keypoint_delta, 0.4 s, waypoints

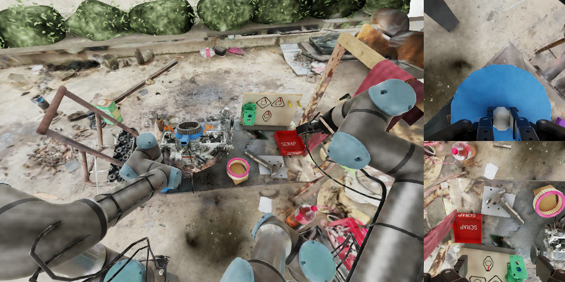R 351 506 451, -5 88 48, -99 0 -10, 88. L -274 863 463, -1 100 1, -77 -1 64, 23. Camera 924, -1 77 63, 100 2 0

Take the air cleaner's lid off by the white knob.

L502524500517500485483500515
